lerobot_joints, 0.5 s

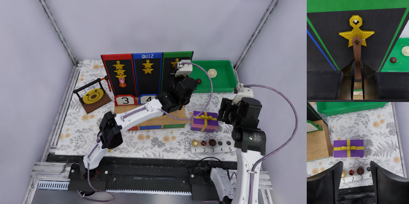R joints -8 49 70 -57 -1 -1, 227 -331 303, 81 -9 -57, -11 -99 0, 54. L joints -60 128 124 -9 -64 -9, 420 -112 318, 99 9 -8, 9 -100 -4, 10. Camera -148 -20 999, 51 1 -86, 4 -100 1
{"right_j1.pos": -8.0, "right_j2.pos": 48.8, "right_j3.pos": 70.2, "right_j4.pos": -57.2, "right_j5.pos": -1.1, "right_j6.pos": -0.8, "right_grip.pos": 64, "left_j1.pos": -60.1, "left_j2.pos": 127.6, "left_j3.pos": 124.1, "left_j4.pos": -8.8, "left_j5.pos": -64.4, "left_j6.pos": -8.9, "left_grip.pos": 12}

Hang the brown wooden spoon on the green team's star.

{"right_j1.pos": -8.0, "right_j2.pos": 48.8, "right_j3.pos": 70.2, "right_j4.pos": -57.2, "right_j5.pos": -1.1, "right_j6.pos": -0.8, "right_grip.pos": 64, "left_j1.pos": -59.9, "left_j2.pos": 127.8, "left_j3.pos": 123.6, "left_j4.pos": -8.2, "left_j5.pos": -64.4, "left_j6.pos": -8.8, "left_grip.pos": 0}
